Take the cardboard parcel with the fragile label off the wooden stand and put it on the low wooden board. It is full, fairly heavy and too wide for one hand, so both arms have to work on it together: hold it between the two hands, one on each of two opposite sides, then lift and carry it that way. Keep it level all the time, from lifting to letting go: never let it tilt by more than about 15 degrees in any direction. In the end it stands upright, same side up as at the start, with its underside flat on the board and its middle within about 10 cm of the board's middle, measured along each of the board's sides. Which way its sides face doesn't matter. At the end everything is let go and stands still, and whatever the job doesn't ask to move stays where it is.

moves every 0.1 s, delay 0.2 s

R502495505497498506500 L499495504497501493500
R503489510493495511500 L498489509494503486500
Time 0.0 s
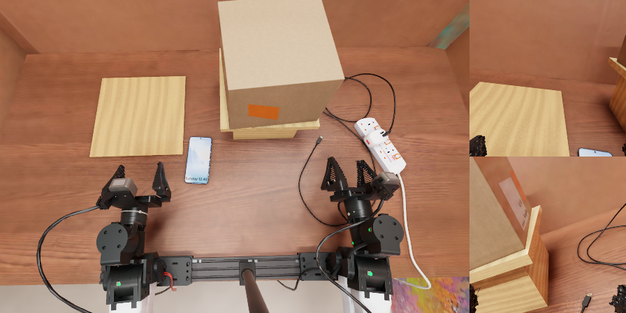C571 R573653301494504600592538504093 L446651297498505600599486503093

R504482515491493516500 L499480513494504479500
R500467516494490518500 L504468515497506476500
R497462520496489519500 L510467518497507475500
R495463523496489519500 L513469520497507475500
R495466526496489520500 L517470523497506475500
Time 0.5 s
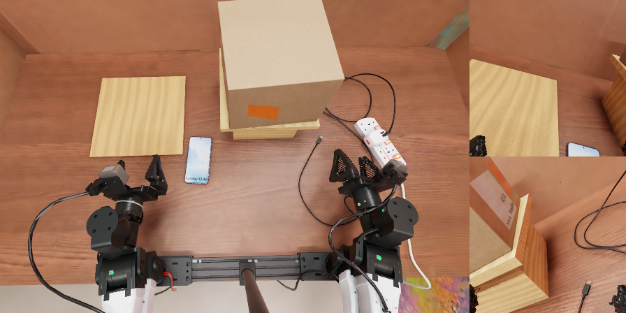C571 R577653307489519598584554498093 L446650302503519598594465504093

R497466528496490519500 L520472524497506474500
R498468531496490519500 L526473527496506474500
R498469533496491519500 L529475529496505474500
R498472535496491519500 L532476531496504474500
R497474536496492518500 L531478532496502475500
